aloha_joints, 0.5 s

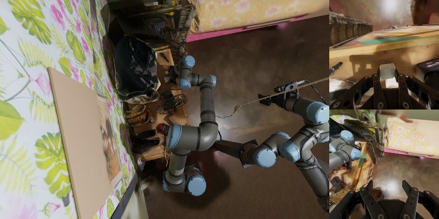R joints -73 -54 -112 -78 82 16, 372 -288 430, 48 -1 -88, -2 -100 0, 88. L joints 63 -47 76 -110 -68 -284, 723 121 37, 2 38 -92, -97 24 8, 44. Camera 390 283 1419, 10 -4 -99, -36 -93 0
[1.099, -0.817, 1.327, -1.928, -1.186, -4.951, 0.50, -1.271, -0.939, -1.950, -1.363, 1.440, 0.280, 1.00]

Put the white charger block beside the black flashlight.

[1.092, -0.774, 1.267, -2.111, -1.162, -4.446, 0.03, -1.271, -0.939, -1.950, -1.363, 1.440, 0.280, 1.00]
